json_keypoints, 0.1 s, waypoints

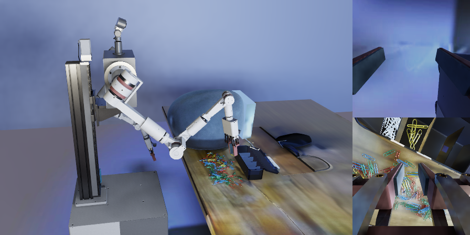R 613 -390 78, 16 -1 -99, 34 -94 6, 24. L 284 432 -336, 30 0 -95, 1 -100 0, 78. Base. Camera 28 -1959 873, 17 92 -34, 98 -18 0
{"right": {"points": [593.7, -388.7, 196.0, 605.9, -368.7, 76.2, 621.0, -410.5, 79.1]}, "left": {"points": [247.5, 431.3, -221.6, 284.2, 382.4, -335.9, 283.6, 480.6, -335.9]}, "base": [0.0, 0.0, 0.000]}

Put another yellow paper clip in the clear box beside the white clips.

{"right": {"points": [605.6, -389.9, 206.8, 607.4, -371.5, 86.4, 632.1, -405.9, 88.9]}, "left": {"points": [247.8, 431.8, -221.2, 284.6, 382.9, -335.5, 284.0, 481.1, -335.6]}, "base": [-0.2, 0.0, 0.001]}
